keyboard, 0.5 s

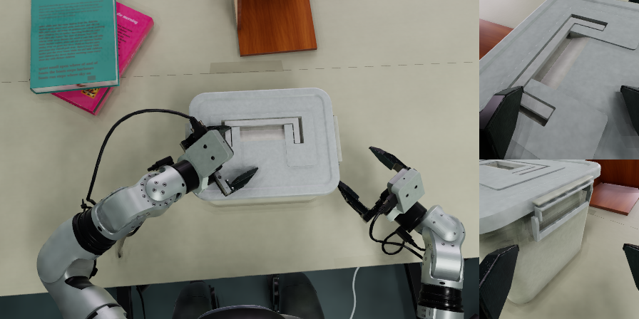R 205 805 218, -66 13 73, 74 2 67, 82. L -2 759 234, 73 45 52, 55 7 -83, 79. Camera 918, 0 96 28, 100 0 0

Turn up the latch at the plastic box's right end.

-
